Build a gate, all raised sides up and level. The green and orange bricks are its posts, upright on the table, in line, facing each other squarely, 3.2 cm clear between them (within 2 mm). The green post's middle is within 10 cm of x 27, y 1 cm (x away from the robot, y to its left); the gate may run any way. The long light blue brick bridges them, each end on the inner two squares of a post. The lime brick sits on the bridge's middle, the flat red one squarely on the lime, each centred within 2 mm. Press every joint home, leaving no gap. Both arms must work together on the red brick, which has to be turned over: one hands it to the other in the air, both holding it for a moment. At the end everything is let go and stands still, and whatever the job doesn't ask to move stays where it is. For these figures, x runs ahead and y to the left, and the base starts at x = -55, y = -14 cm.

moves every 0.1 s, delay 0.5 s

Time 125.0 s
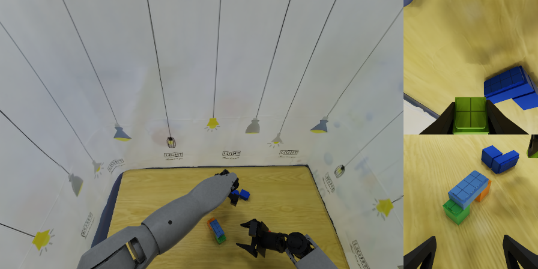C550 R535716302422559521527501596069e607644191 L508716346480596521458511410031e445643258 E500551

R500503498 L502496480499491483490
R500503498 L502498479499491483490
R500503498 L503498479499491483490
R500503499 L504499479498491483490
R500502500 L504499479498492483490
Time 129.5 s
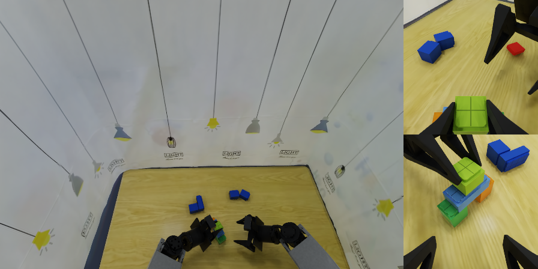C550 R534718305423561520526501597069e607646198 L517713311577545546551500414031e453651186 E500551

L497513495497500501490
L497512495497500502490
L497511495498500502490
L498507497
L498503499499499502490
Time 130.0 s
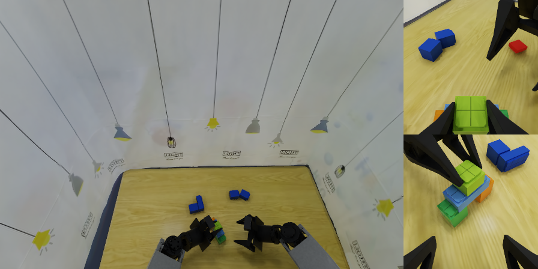C550 R534718305423561520526501597069e607646198 L517714311577544546551500414031e453651186 E500551

L498504498
L498505498
L499505497
L499504497
L499505497
L499505497
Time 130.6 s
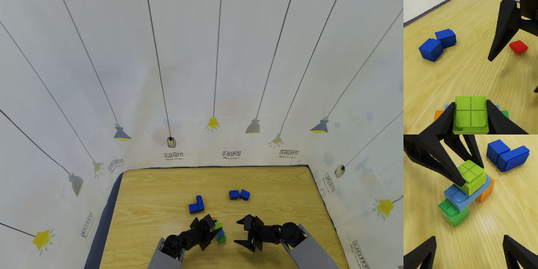C550 R534718305423561520526501597069e607646198 L517714311577544546551500414031e453651187 E500551

L499504497
L499504497
L499504498
L499504499
L499504499
L499504499
L500503499
L500503499
L500503499
L500503499
L500503499
L500503499
L500503500
L500503500
L500503499
L500503499
L499502500
L501502497
L503503495
L502506494
L500509493499500500490
L500510492
L500510493
L500509493
L501505495
L502501497
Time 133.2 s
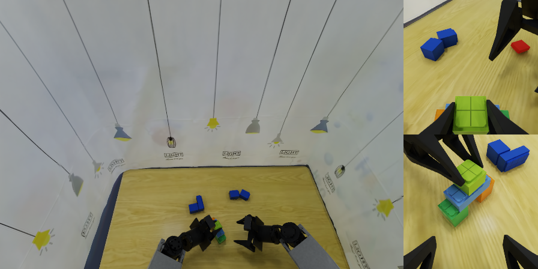C550 R534718305423561520526501597069e607646198 L517714311576544547552501415031e453651186 E500551

L502502497
L502502496
L502502496
L502502496
L502502496
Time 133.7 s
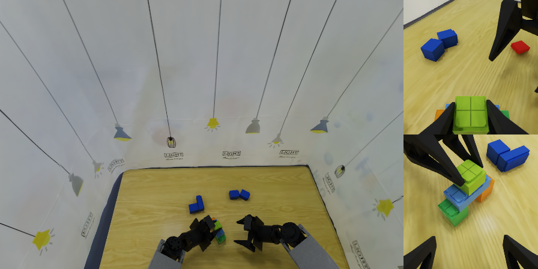C550 R534718305423561520526501597069e607646198 L517714311576544547553500415031e453651186 E500551

L502502496
L502502496
L502502497
L502502498
L502502498
L502502498
L502502498
L501502498
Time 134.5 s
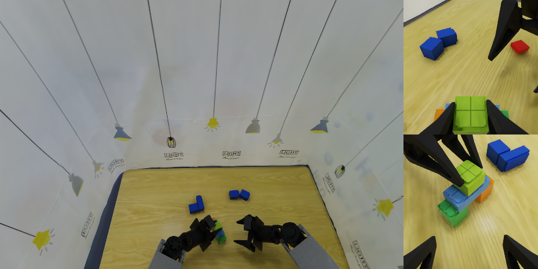C550 R534718305423561520526501597069e607646198 L517714311576545547553500415031e454651186 E500551

L501502498
L501502499
hold
L500498502
L499498503
L499499503
L500499502501500499524
L500499502501500499524
L500499502501500499521
L501496504
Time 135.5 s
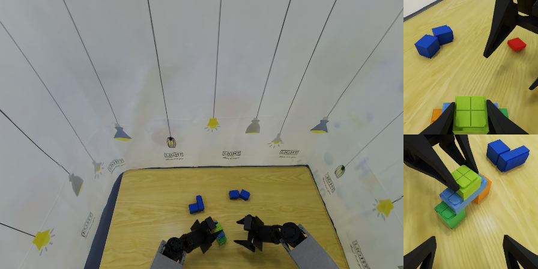C550 R534718305423561520526501597069e607646198 L517715309576546546552499414031e454651185 E500551

L501497504
L500498503
L500499502
hold
hold
L496493498
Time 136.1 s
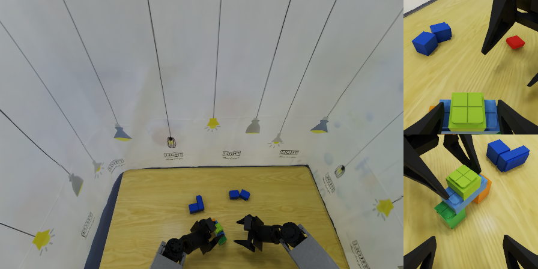C550 R534718305423561520526501597069e607646198 L517716308577546545552498414054e454651185 E500551

L492486496
L488476495506500500500
L484475491511500500500
L487474493515500499500
L492473497517500499500
L497471501518500499500
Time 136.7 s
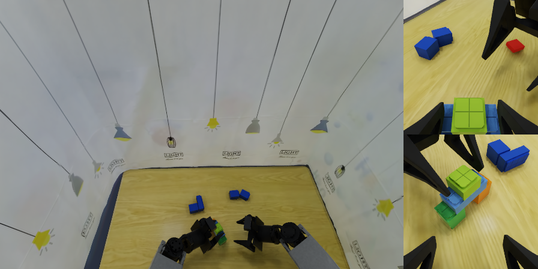C550 R534718305423561520526501597069e607646198 L517711309577544546552499414054e453650183 E500551

L498469503519501498500
L497469504519501499500
L496470504518500499500
L496469504518500499500
L498471503518500499500
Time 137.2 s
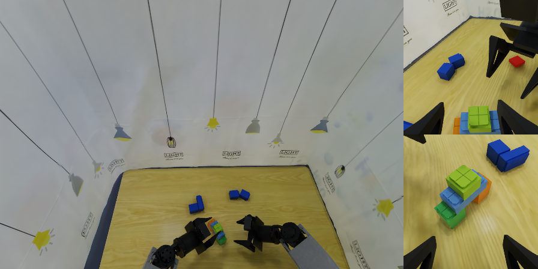C550 R534718305423561520526501597069e607646198 L513696308578528556552521417054e449648176 E500551

L497470504518500499500
L497469504518500498500
L498483503511500499500
L499497501503500500500
L499503500
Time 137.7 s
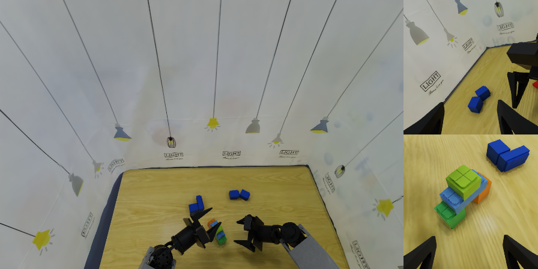C550 R534718305423561520526501597069e607646198 L512678310579505562552547429054e448647174 E500551

L499503500
L499503501
L500503501
L500503500
hold
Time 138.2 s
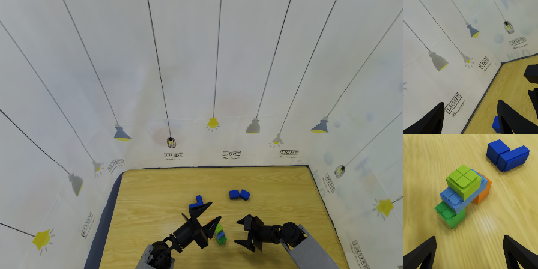C550 R534718305423561520526501597069e607646198 L511669311579493561554557438054e447647174 E500551

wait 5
R507502501499502498500e499501497
R524504504497507492500e496501490
R548505506494514486500e492501481
R566504503491519482500e490500474
R572503494490521481500e490499472
R562501488491519484500e491498474
R539501487494513490500e494499482
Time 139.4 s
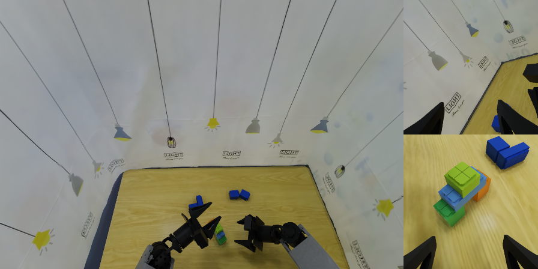C550 R538719307427565522530502595069e606646195 L511670311579494561553557438054e447647174 E500551

R512502491497505497500e496500491
R499501496
hold
hold
hold
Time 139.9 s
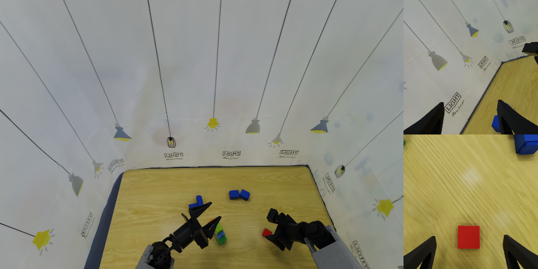C550 R572719307460587530560500580069e603645187 L511670311579494561553557438054e447647174 E500551

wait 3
R498513501500498500487
R496522503500496501487
R497520501499497501494
R499514505
R498512506
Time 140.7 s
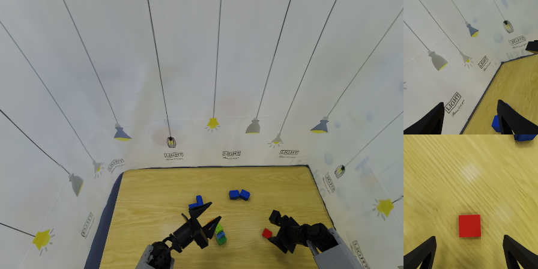C550 R571719306460587530560500580069e602645185 L511670311579494561553557438054e447647174 E500551

R497514505
R496512502
R497510503
R499509504
R498509503
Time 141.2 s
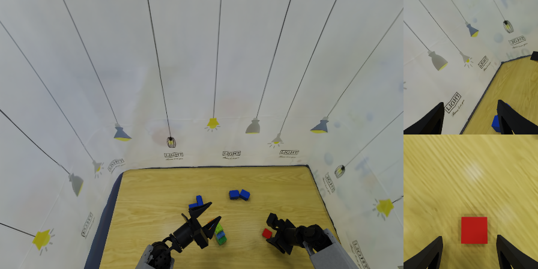C550 R570727306458587527558502582055e601646187 L511670311579494561553557438054e447647174 E500551

R497509503
R497508502
R499505503
R500503502
R500502502
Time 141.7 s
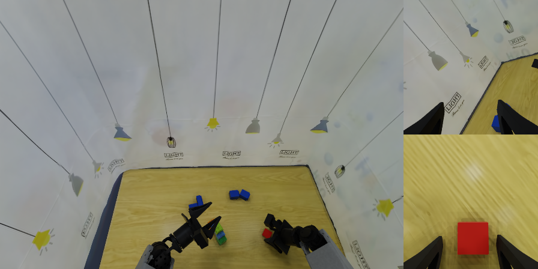C550 R569731306458587527558502582055e599647189 L511670311579494561553557438054e447647174 E500551

R500502502
R500502501
hold
hold
hold
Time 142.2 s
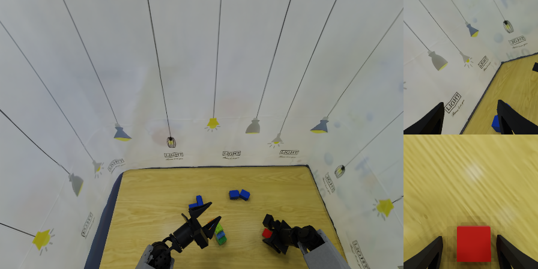C550 R569733307458587527558502582055e599647190 L511670311579494561553557438054e447647174 E500551

hold
R500501501500500499460
R500501500500500499460
R499501500500500500460
R501502500500500500470
R501501500500500500470
R500501500500500500470
hold
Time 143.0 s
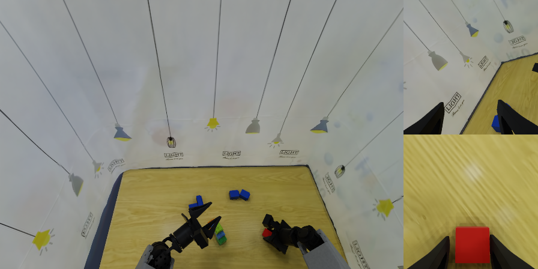C550 R568733307458587527557502582031e599647190 L511670311579494561553557438054e447647174 E500551

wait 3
R500492500 L503507502
R500483500 L506513504
R500471502498500506490 L509518507
R503466502497500511490 L512518508500500499500
R506478502498501507490 L511513506e499506512
R503479505497500507490 L510516507e498506514
R497473507495499512490 L510523508500501501500
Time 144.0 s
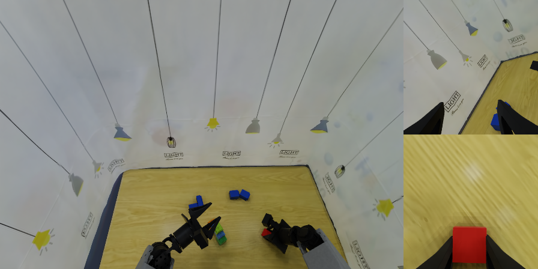C550 R567729308458586528557501582031e599647190 L511673312579495562553557437054e448647175 E500551

R499470511496499513490 L507527510
R499466519498500512490 L508513509
R497466518497500513490 L509502507
R494473514497499512490 L509497505e495503507
R490475513496499513490 L508499505e492503508
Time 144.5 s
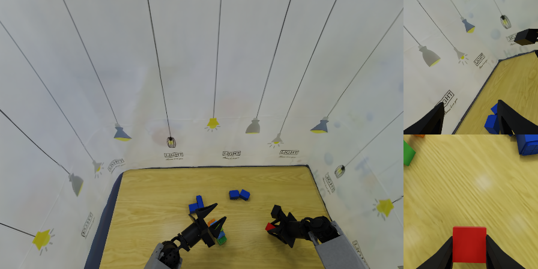C550 R567716308442579521555519581031e603646192 L517682314579495561553557437054e450649180 E500551

R487474513495499515490 L508501505
R490481512497500511490 L500502506
R485483513497500511490 L499501504
R477481512494499516490 L500500501
R483487509496499512490 Le491501502
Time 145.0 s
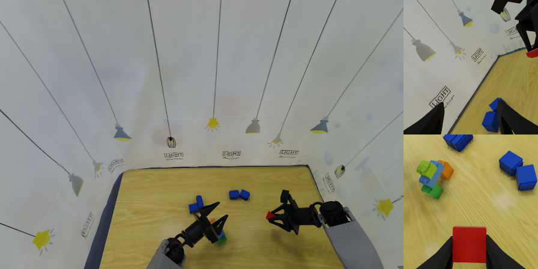C550 R564699315425565516548536580031e603647199 L522685317579494561553557437054e451651185 E500551

R479489510497499511490 Le489501503
R471488509495499515490 L499502500
R476493507496499512490 L498501502
R471495507497499511490e490504512
R468495506496499513490e490504513
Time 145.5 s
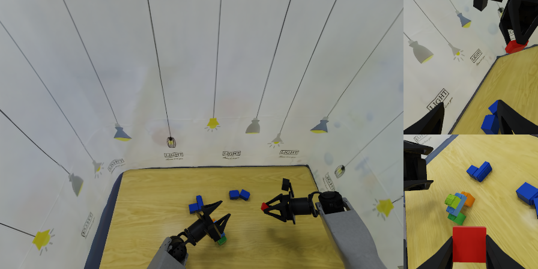C550 R556689321412547511537551577031e600649207 L522685319579495562553557437054e450651187 E500551

R473499507496499511490
R477501506497499509490 L500502499e490501502
R477500504498499508490 Le489501503
R479502502498499507490 L499503500
R485502502499500505490e499501505 L498502501
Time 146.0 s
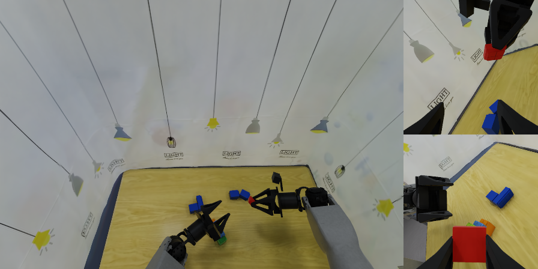C550 R542685323404526505522564574031e593651213 L521685319579495561552557437054e448651188 E500551

R488502502499500504490e504501504
R493503501499499502490
R498502503499500502490
R495501502500500503490
R493501501500500503490 Le491501503
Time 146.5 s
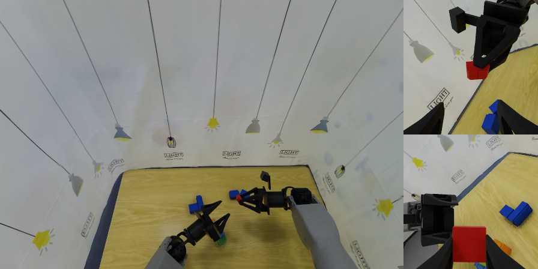C550 R532685325401514504513570571031e587653217 L521685319579495561552557437054e445651188 E500551

R491501500499500503490 Le490501503
R494500500e504501502 L499502500
R497500500e507500502 L499501502
R501502501
R505502503 L502501500
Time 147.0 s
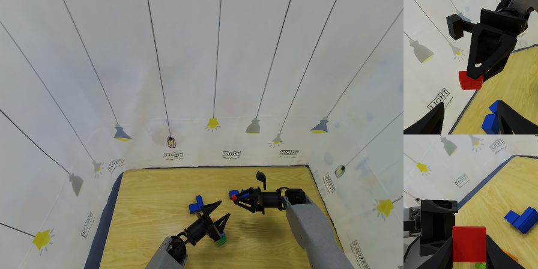C550 R529686326401511504510571570031e587652219 L522685319579495562553557437054e445651189 E500551

R502502502
hold
hold
hold
hold
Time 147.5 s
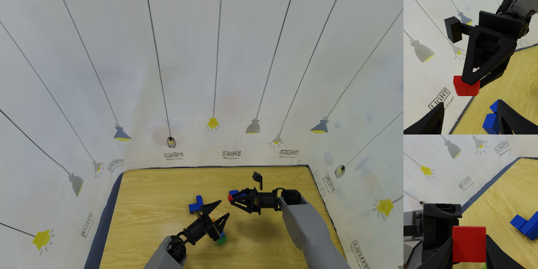C550 R527685325400508503508572569031e587653219 L521685319579495561553557437054e443651189 E500551

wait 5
L502502506499500501500
L504502513
L503500511
L506499509
L509501506
L511502505
L511501504
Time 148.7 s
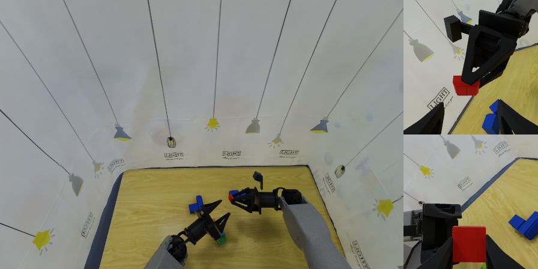C550 R527685325400508503508572569031e587652219 L522686321579497561552557436054e443651191 E500551

L509500505
L508500506
L508501505
L508501504
L506501502
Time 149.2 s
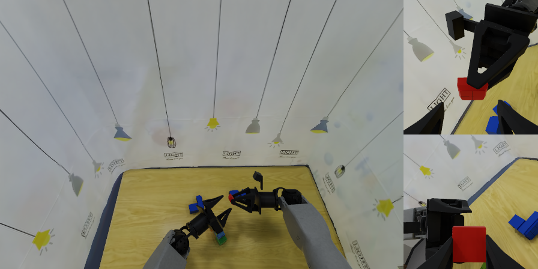C550 R527685326400508503508572569031e587652219 L524685324579496562552557436054e445652194 E500551

L503502500
L502502499
L502502499
L502502499
L502502499
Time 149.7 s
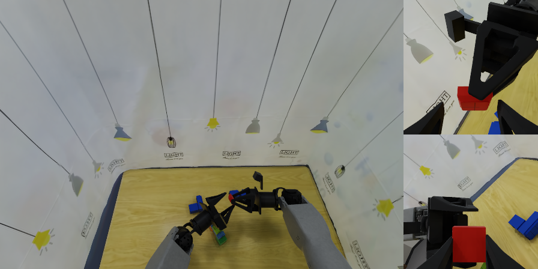C550 R527685326400508503508572569031e587652219 L527685327579496562552557437054e447652196 E500551

L502502499
hold
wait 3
L502500499
L505500498
L504500498
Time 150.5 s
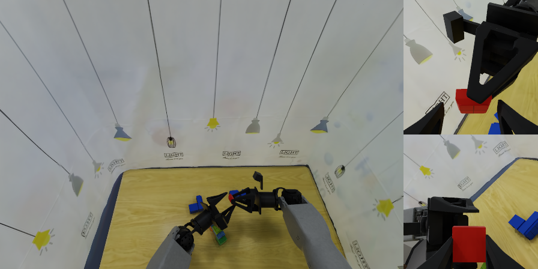C550 R527685326400508503508572569031e587652219 L527685327579496561552557437054e447653196 E500551

L502500499
L500501500
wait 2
L499501500499500500460
L499501500499500500460
L500501500500500500461
L500501500500500500470
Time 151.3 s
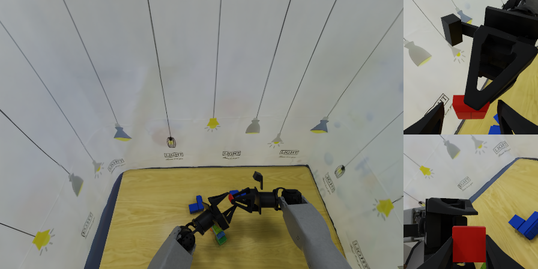C550 R527685326400508503508572569031e587652219 L528684326579496561552557437054e448653196 E500551

L500502500500500500470
L499502500500500500470
hold
hold
hold
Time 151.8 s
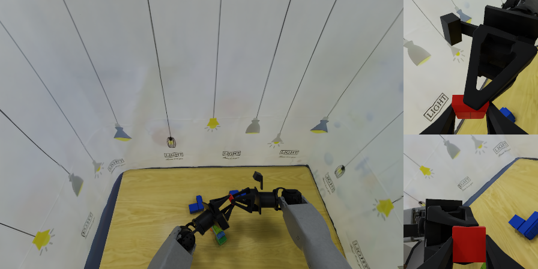C550 R527685325400508503508571569031e587652219 L528685326579497561552557436031e448653196 E500551

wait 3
R500501500500500500529
R501501500500500500529
R500501500500500500525
R500501500500500500506
hold
hold
R500502500
hold
hold
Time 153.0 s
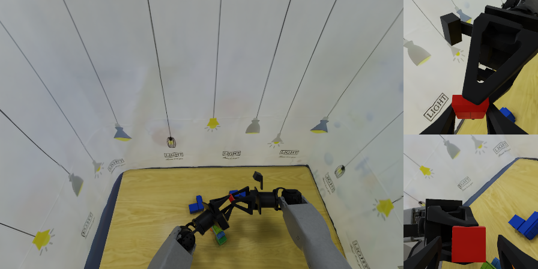C550 R527685326400508503508571569057e588652219 L528685326579497561552557436031e447652196 E500551

R510501499 L494500495500503503490
R519500499 L487499489500506506490
R530494499 L487496489500509510490
R535487498 L487498493500510513490
R525490498e525495496 L492497497501507509490
R521488496e526495495 L497495500501506508490
R522484495 L499496498500508510490
R526478496 L500495497501509510490
R515487497 L497493500502509512490
